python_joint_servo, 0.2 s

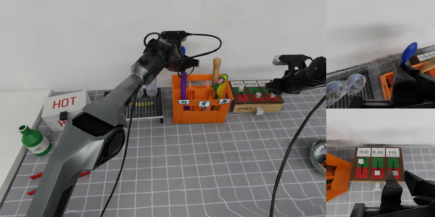R joints -8 119 -84 12 24 -17, 522 -358 100, 57 0 -82, 0 -100 -1, 34. L joints -30 147 -143 5 45 -19, 589 -21 166, 66 -32 -68, -32 -94 13, 6. Camera 11 35 589, 66 2 -75, 0 -100 -3
right.servo_j([-0.145, 2.078, -1.460, 0.209, 0.422, -0.299])
right.gripper.move(0.034)
left.servo_j([-0.522, 2.574, -2.500, 0.085, 0.787, -0.337])
left.gripper.move(0.006)

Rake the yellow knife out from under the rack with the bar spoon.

left.servo_j([-0.527, 2.547, -2.461, 0.099, 0.762, -0.347])
left.gripper.move(0.000)
